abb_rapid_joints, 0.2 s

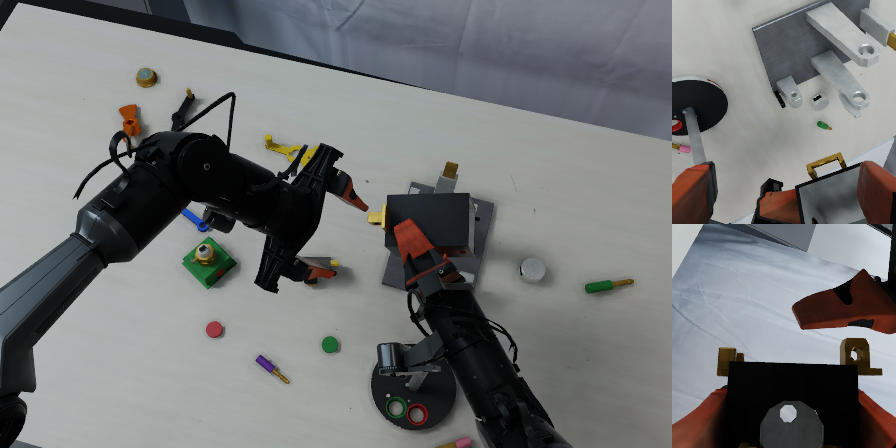R joints 30 97 -34 -10 -60 -105, 366 -45 239, 79 62 2, -24 27 93, 58. L joints -14 101 -86 -36 58 -77, 358 39 227, 20 -58 -79, 89 -22 40, 75. Camera 68 -32 895, 41 10 -91, 25 -97 0
T_ROB_R: MoveAbsJ [29.9,97.1,-33.9,-9.7,-60.0,-105.4], vmax, fine, tool0;
T_ROB_R: g_MoveTo 57.9;
T_ROB_L: MoveAbsJ [-14.3,100.8,-85.9,-35.5,58.4,-77.3], vmax, fine, tool0;
T_ROB_L: g_MoveTo 75.3;

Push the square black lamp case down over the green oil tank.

T_ROB_R: MoveAbsJ [29.9,97.1,-33.9,-9.6,-60.0,-105.4], vmax, fine, tool0;
T_ROB_R: g_MoveTo 16.4;
T_ROB_L: MoveAbsJ [-13.6,100.4,-86.8,-40.6,57.9,-85.6], vmax, fine, tool0;
T_ROB_L: g_MoveTo 76.5;
